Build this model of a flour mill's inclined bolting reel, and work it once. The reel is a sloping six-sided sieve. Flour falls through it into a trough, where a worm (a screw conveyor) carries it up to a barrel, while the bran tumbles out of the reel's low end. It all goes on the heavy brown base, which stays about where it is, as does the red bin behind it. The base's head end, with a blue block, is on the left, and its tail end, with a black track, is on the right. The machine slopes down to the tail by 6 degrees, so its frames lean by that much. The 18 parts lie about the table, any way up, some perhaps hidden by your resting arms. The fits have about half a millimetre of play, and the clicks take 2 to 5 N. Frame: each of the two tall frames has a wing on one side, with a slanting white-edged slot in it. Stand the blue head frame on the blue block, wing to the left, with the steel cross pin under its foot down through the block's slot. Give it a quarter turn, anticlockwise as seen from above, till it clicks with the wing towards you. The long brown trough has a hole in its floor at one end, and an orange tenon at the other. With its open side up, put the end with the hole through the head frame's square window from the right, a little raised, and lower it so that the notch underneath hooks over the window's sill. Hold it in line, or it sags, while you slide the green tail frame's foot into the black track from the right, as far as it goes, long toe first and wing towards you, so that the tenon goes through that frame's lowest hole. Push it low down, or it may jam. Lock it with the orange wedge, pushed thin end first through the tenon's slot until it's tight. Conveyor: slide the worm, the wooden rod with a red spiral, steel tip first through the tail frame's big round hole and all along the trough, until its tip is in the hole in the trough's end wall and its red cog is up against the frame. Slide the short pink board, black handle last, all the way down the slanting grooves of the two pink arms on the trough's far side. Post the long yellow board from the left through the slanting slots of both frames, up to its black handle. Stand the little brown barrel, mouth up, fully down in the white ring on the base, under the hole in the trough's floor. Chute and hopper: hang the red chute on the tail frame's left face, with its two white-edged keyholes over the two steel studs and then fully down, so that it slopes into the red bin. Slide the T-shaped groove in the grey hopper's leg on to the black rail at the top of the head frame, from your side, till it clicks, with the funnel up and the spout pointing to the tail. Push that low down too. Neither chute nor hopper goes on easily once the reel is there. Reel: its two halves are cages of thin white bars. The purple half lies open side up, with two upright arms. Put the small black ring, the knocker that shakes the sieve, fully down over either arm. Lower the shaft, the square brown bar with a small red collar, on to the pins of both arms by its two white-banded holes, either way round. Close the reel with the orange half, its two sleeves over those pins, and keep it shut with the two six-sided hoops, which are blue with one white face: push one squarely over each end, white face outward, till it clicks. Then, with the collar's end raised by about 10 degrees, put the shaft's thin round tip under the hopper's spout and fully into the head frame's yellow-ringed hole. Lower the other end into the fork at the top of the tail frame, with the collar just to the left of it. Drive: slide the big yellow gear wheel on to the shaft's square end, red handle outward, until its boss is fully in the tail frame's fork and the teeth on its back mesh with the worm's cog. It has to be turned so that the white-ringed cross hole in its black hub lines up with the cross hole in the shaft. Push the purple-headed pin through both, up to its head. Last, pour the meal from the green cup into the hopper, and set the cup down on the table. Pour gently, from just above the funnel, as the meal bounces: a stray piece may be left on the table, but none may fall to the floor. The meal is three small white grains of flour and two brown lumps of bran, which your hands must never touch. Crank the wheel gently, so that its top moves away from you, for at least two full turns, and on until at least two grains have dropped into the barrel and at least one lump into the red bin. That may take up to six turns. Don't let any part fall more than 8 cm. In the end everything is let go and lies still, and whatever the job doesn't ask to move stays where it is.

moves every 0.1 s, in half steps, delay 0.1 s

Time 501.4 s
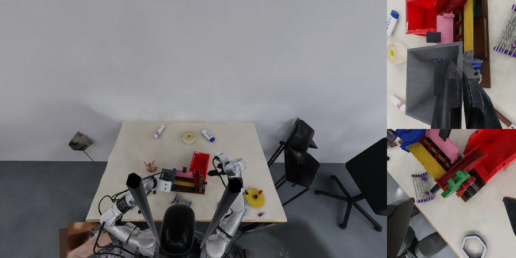C549 R526702349440577519567536565082e545674300 L467709337548578541485553417004e413687288

L497492514504494498496
L497488514504494498496
L497490512504494498496
L498492508
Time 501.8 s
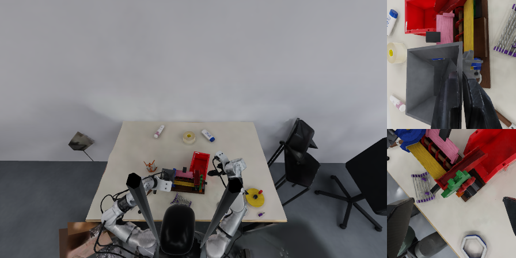C549 R526702349440577519567536565082e545674300 L467708338548577542486554417004e414687289

L498496506
L498498504
hold
hold
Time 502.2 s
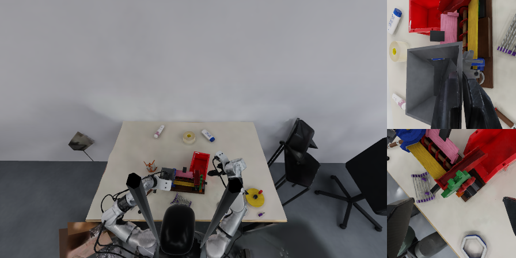C549 R526702349440577519567536565082e545674300 L466707339548576543487555417004e414688290

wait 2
L502508500
L504512500
L506516502
L508516500
